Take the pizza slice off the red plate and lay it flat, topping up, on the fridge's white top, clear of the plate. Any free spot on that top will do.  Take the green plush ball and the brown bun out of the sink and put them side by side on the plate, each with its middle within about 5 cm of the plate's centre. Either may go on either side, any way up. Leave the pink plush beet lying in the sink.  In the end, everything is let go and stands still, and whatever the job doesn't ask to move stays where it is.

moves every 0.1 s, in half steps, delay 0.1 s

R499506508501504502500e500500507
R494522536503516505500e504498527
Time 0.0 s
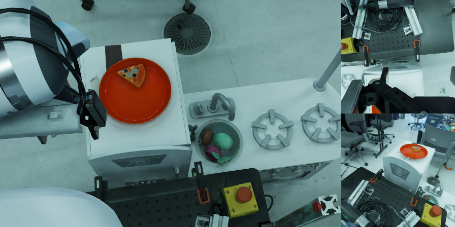C570 R451690306514595472401513494088e489616217

R490550576506534508500e507496559
R488584618508556511500e507498593
R489620652509576513500e500502625
R500650674509594509500e488510646
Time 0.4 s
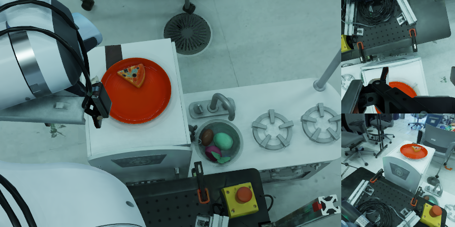C570 R451699320504597476402508516088e489616226

R516672687510604503500e473520656
R539682688512610496500e457532655
R559674681516610488500e445540644
R576652667520604483500e437546625
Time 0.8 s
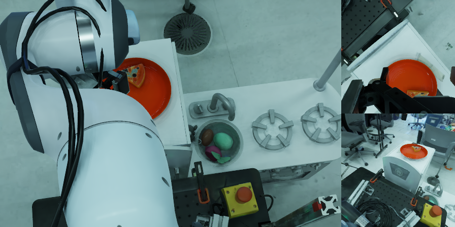C570 R456722343493598483419505559088e487618244

R580620649522592479500e432546602
R572584623522574479500e438540578
R550548589517552486500e451532552
R523520557511532492500e469520529
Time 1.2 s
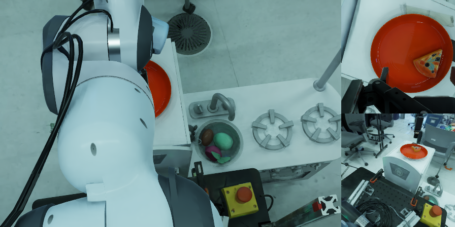C570 R470742363499600495452503588088e480623258

R504502534508518497500
R493494522506510501500
R494492516504506502500
R495492513501506502500
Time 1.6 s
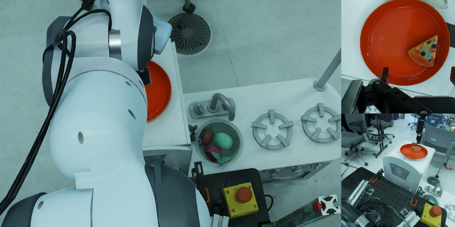C570 R472745367501600499460501592088e477625261

R496494512
R495496511
R496498505
hold
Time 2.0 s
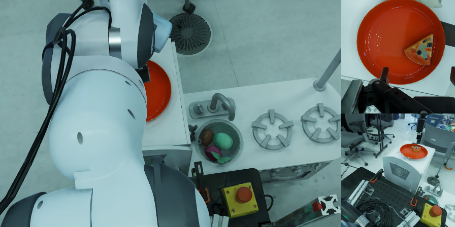C570 R471744368501600500462500592088e476625261

hold
hold
hold
R501500494
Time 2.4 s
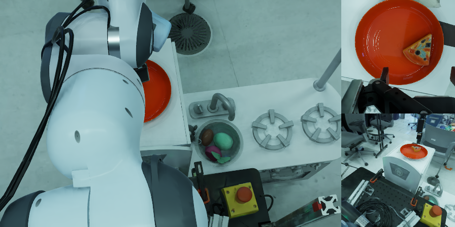C570 R471744369501600500462500593088e476626262

R499498496
hold
hold
hold
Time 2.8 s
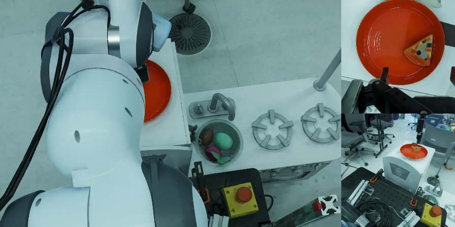C570 R471744368501600499462501593088e476626262

hold
hold
R500514503501500502485
R499528508501500502485
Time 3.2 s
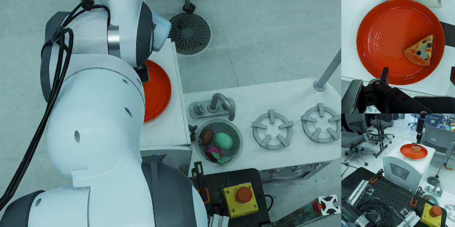C570 R471744368501600499462501593086e476626262

R496554512500502500488
R497574517
R498580521504500499500
R501576522
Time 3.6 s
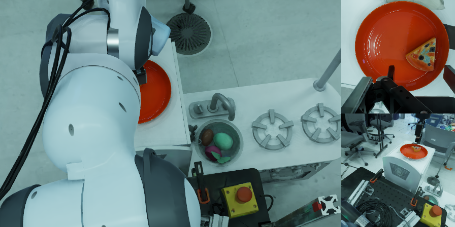C570 R470751368500600497465503594073e473628265

R502566520504498499500
R504556517506496501500
R504550517506496501500
R504548517506494501500
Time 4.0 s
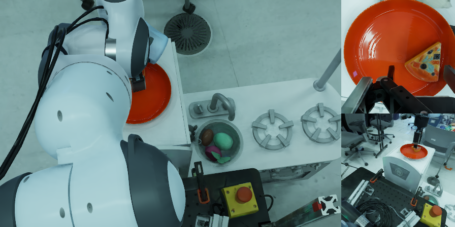C570 R470760368501600497467503594073e470632269

R505544514506494501500
R505542511506494501500
R505530511507494503500
R504518512507494503500
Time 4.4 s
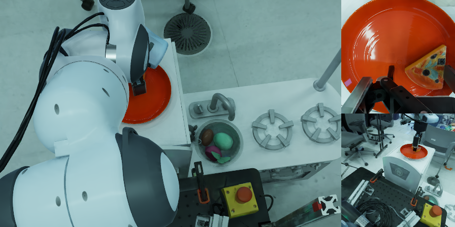C570 R470765369501600497467503594073e469634272

R504512509507494503500
R506512508506494501500
R506512508506494501500
R505512507506494501500
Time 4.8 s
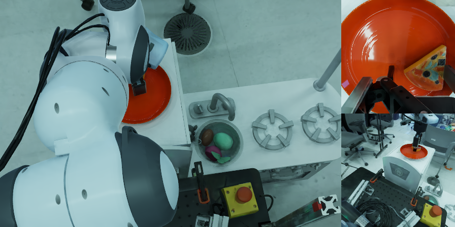C570 R470765369501600498466503594073e469634272

R505512504
R503506500
hold
R498498497
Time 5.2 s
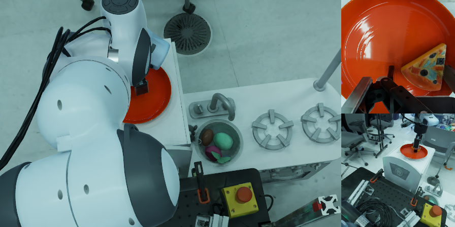C570 R471767370501600500464501593073e469635273

R498496497
R498496497
R499496496
R499496496
R499494496
R498494497
R499494498
R499496498
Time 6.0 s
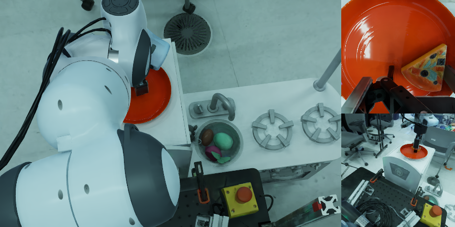C570 R471767370501600500464500593073e469635273

R500496497
R500498497
hold
hold
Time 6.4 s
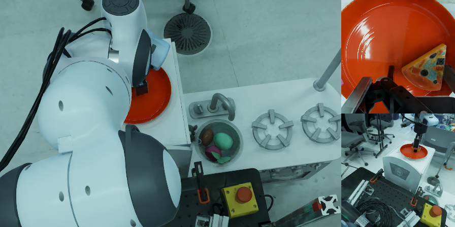C570 R470766370500600500464500593073e469634273

hold
hold
R500500500500500500460
R500500500500500500460
R500500500500500500460
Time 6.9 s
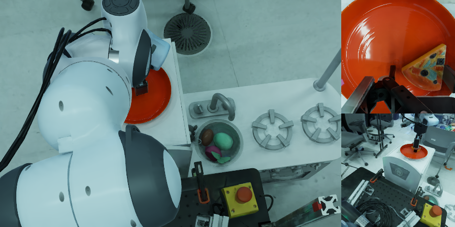C570 R470766370500600500464500593064e469634272

R500500500500500500460
R500502500499500498460
R500502500500500500460
R500502500500500500460
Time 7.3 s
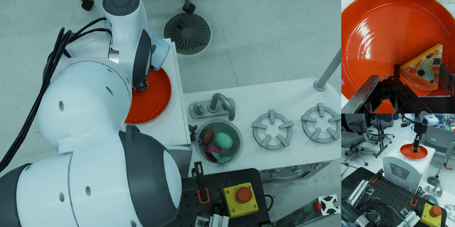C570 R470766370500600500464500593058e469634272

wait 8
R500486497
R501470492
R502438496500496500490
R506408498499492498490
R540410528496488498490
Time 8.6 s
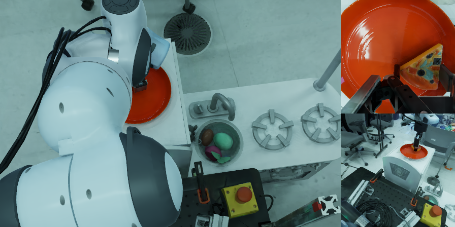C570 R470762371500600501463499593058e471633271

R573424561496484498490
R597452589495482496490
R609480602495484493490
R589520592495484493490
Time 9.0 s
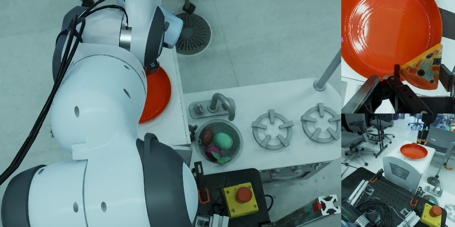C570 R478752377498600502457497590058e474632271

R560554578494486495490
R527576552493488497490
R507584534493490497490
R499570523496492498490
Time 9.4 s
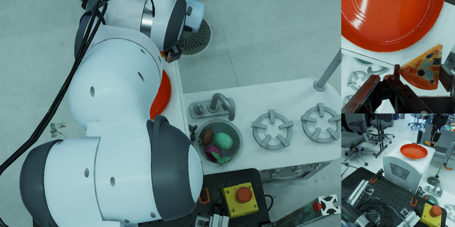C570 R488759385499600500451499587058e475638279

R498552521
R501536522
R502528520
R505518521
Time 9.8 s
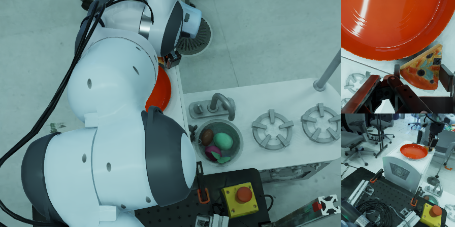C570 R488765385500600499449501586058e474642283

R505512521
R504508519
R504508519
R503508518
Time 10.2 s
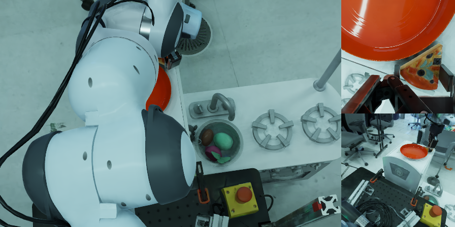C570 R488766386500600500449500586058e474643284

R502506513
R501504509
hold
hold
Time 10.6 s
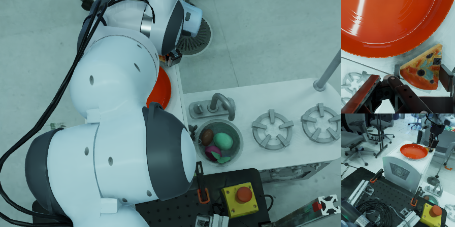C570 R488767388500600500449500586058e474644285

R499500496
R499500496
R499500496
R499500496
R499500496
R499500496
R499500496
R499500496
R499500496
R499500496
R499500496
R499500496
R499500496
R499500496
R499500496
R499500496
R499500496497500500514
R499500496497500500514
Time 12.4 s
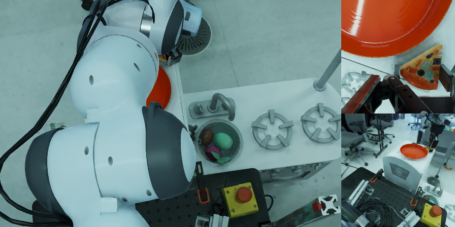C570 R488767388500600500449500586058e474644285

R499500496497500500514
R500498497500500500508
hold
R501496502
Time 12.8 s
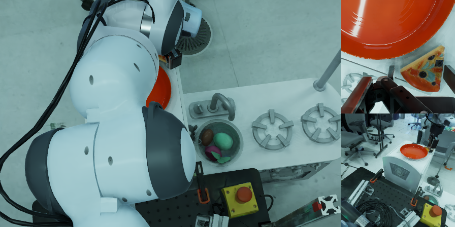C570 R488768387500600499449501586072e474644285

R501496502
R501496502
R501496502
R501496502
R501496502
R500478497
R503462493
R518434485
R535412473501498502500
R577422446500496503506
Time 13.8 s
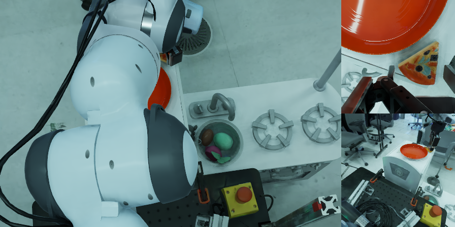C570 R489763388499600501449499586072e475642283

R612442423501492504506
R639468405501492504506
R652488396501492504500
R651508401503490505500
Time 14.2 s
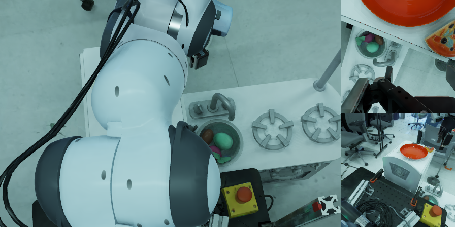C570 R505754380497600502448497585078e482634277

R645522408506490505500
R627558420507490507500
R609588433509490509500
R579626452510490508500
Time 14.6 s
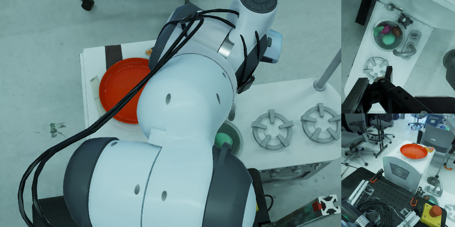C570 R528758366493600503445494583078e491631273

R555656471509492506500
R534678486508492504500
R525692494507492503500
R522696499504492502500
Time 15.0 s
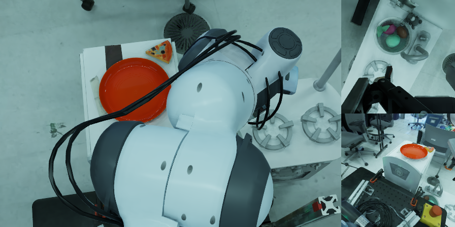C570 R536778359487599507443487581078e497637280

R522696504505492504500
R523690508506494501500
R524686510504498499500
R520664508
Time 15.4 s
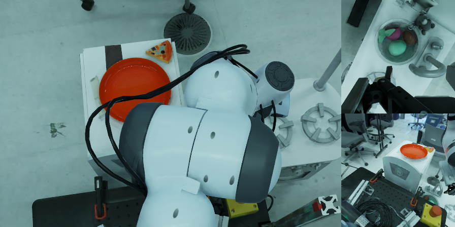C570 R536804355484598507440485579078e504651291

R515646507
R512612506
R509584506506500498500
R511554509506500498500
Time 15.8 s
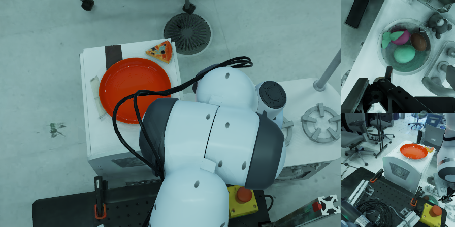C570 R536825352484598506440485579078e509665298

R514532512
R515520514
R512516514
R510516510
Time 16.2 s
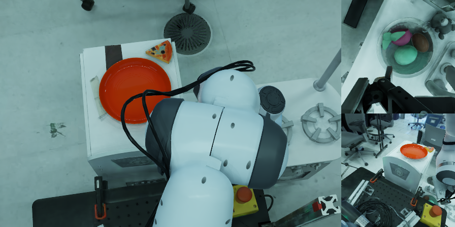C570 R537827353483598508440484578078e511668299

R507516507
R507514503
R504510502
R501504502
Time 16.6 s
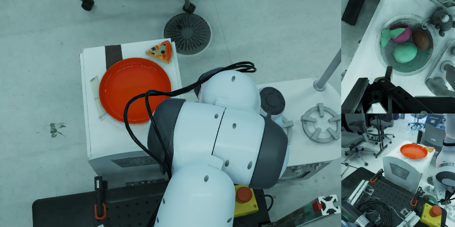C570 R538829354484598509440483578078e511670299

hold
hold
hold
hold
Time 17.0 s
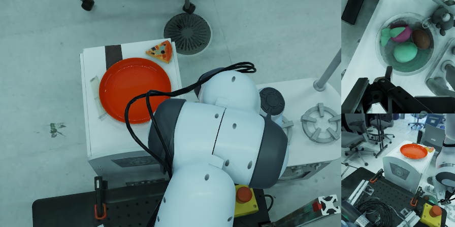C570 R538829354484598509440483578078e511671300

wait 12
R501512504500500500509
R500528510500502500509
R498556514502504499507
R496584515503508500500
R497606517504510499500
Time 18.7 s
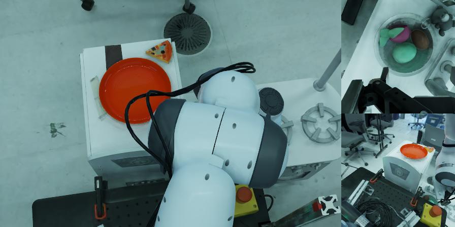C570 R537831355484598510441483579088e512673300

R502618516504510499500
R505618518504508499500
R508614521504508499500
R508608526507508500500
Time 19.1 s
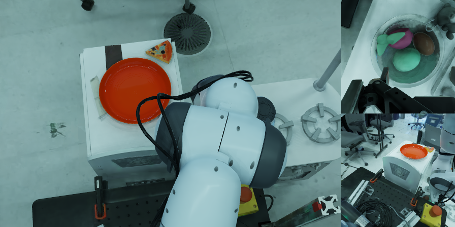C570 R535843354484598511444482581088e514682302

R507606527507508500500
R507596527507508500500
R509588523506506498500
R510578525504504499500
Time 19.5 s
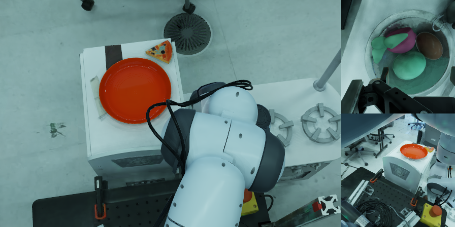C570 R535855356484598513447481583088e516695303

R510572525
R510568525
R509566523
R507564517
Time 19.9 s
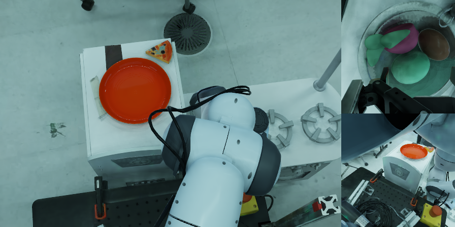C570 R535861358485598514448480583088e516702303

R505562514
R503550508
R502540506
R502532503
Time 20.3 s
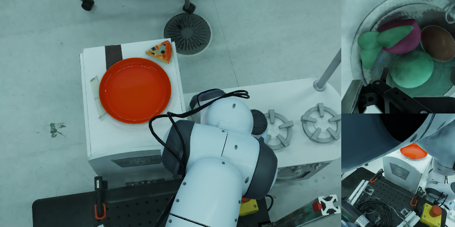C570 R536866360485598516448479583088e516707302

R502526503
R501524502
R501524502
R502522499
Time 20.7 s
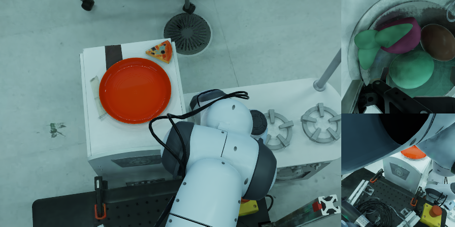C570 R536867360485598516448478583088e516709302

R502518499
R500510500
hold
hold
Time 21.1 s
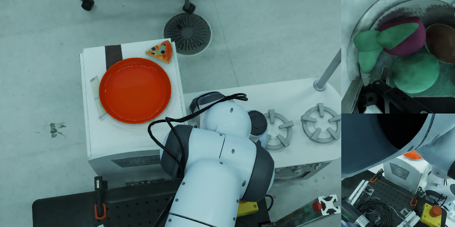C570 R536870360485598515449479583088e515712302

R500496500
R499496498
R500496497
R500496497
R500496497
R498496497
R498496497
R498496497
R498496497
R498496497
R498496497
R498496497
R498496497
R499496498
R499496498
R500496500
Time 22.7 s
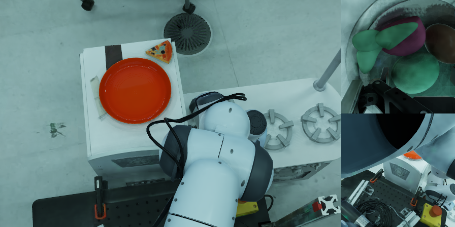C570 R536870360485598515448480583088e515712302

hold
hold
hold
hold
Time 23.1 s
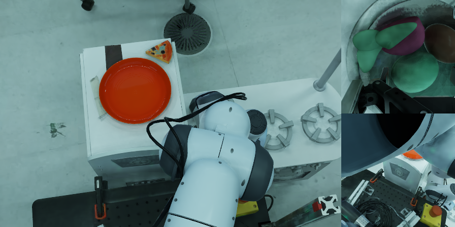C570 R536870360485598515448480583088e515711302

hold
R500500500500500500460
R498500501500500500460
R498500501500500500460
R498500501500500500460
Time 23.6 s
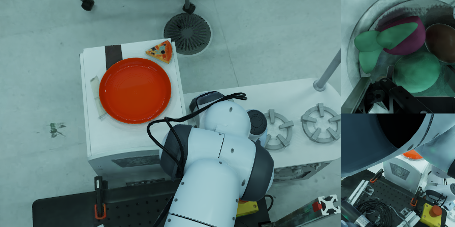C570 R536870360485598515449480583070e515711302

R498500501502500499460
R500500503502500499460
R500500503502500499460
R500500503502500499460
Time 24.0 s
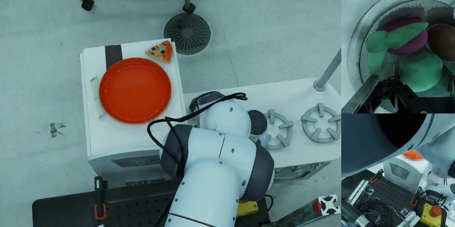C570 R536870360485598514449480583059e515711302

hold
hold
hold
hold
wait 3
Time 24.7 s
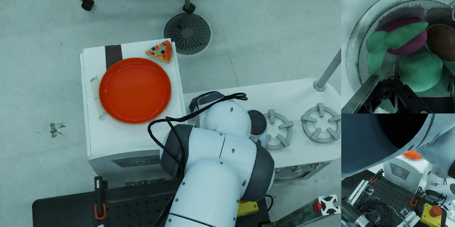C570 R536870360485598515449479583059e515711302

hold
hold
R499488488
R496474476
R494456470
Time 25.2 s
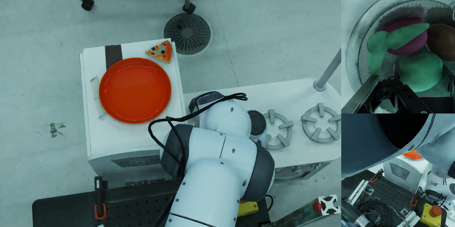C570 R536869360486598515448479583059e516710302

R493444466
R496432466
R497428465497500502490
R502416464
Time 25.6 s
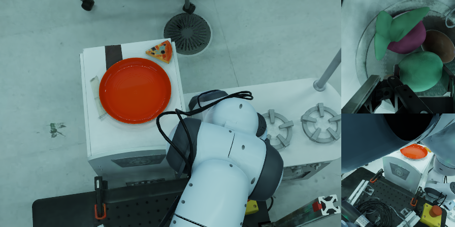C570 R535862358486598516447479582059e518702302

R508406463496498501490
R512396465
R515390465496498501490
R517380466494498502490
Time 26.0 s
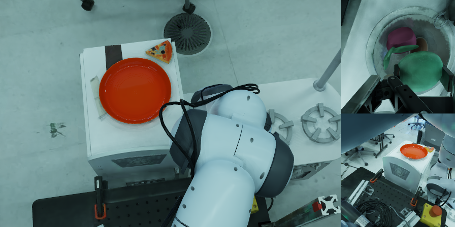C570 R536849356486598515446479581059e519689301

R522372465493496500490
R517362466492496503490
R509354467492496503490
R496338471492500503490
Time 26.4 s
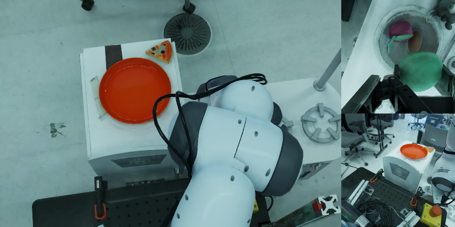C570 R540834354486598515444480580059e518675298

R486324473493502505490
R479314478493504505490
R476306480493506505490
R477304482493508505490
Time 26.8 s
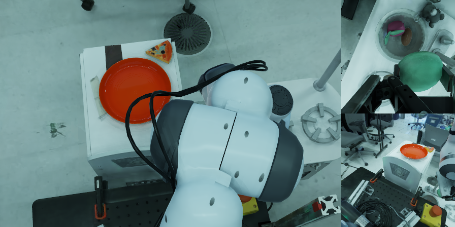C570 R540811354486598515442480579059e512655292

R479306483493508505490
R478308486493510505490
R479310488495510506490
R469314490496510505490
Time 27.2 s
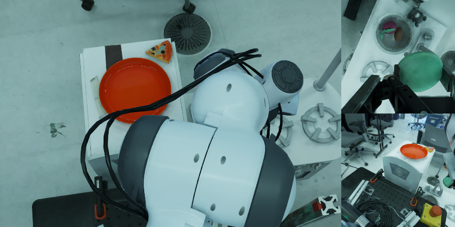C570 R538783355487598514442481579059e504637279

R460316492496510505490
R431330492496510505490
R405344493496510505490
R374378491495510503490
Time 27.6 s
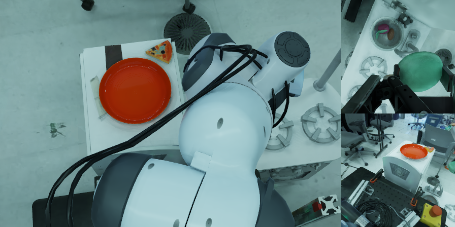C570 R530755357486598515443480580059e498624261

R353406489495510503490
R339442483495510503490
R334468482495510503490
R334484482497512502490
